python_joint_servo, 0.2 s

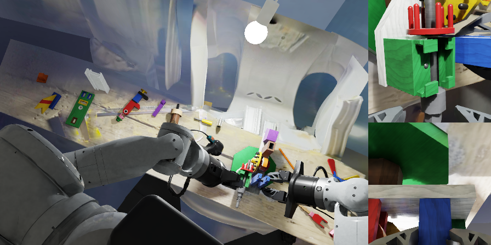R joints -75 -63 60 -70 166 14 -78, 312 -77 97, -20 68 -70, -96 -29 0, 22. L joints 102 -60 -57 -107 -97 35 33, 252 -13 119, 21 -65 -73, 19 -70 68, 34. Camera 78 26 972, 27 19 -94, 59 -81 0
right.servo_j([-1.317, -1.105, 1.054, -1.222, 2.905, 0.249, -1.358])
right.gripper.move(0.022)
left.servo_j([1.786, -1.040, -0.992, -1.874, -1.696, 0.611, 0.584])
left.gripper.move(0.034)

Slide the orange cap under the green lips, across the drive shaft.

right.gripper.move(0.000)
left.servo_j([1.938, -0.950, -1.078, -2.044, -1.682, 0.480, 0.629])
left.gripper.move(0.036)
